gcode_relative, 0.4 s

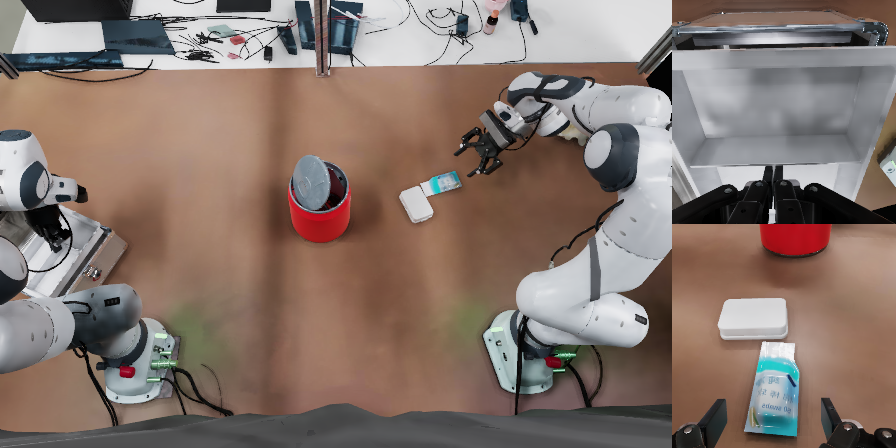R 517 -426 83, -26 66 -71, 93 37 0, 80. L 235 731 160, -39 17 -90, -44 -90 2, 3. Camera -181 3 1245, 40 -2 -92, -2 -100 1

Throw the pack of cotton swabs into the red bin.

T1 G91 G1 X-2.3 Y3.3 Z-4.8 A-0.2 B0.3 C-0.9 S79.5
T2 G91 G1 X0.9 Y0.0 Z-0.6 A-0.6 B-1.3 C0.0 S0.0
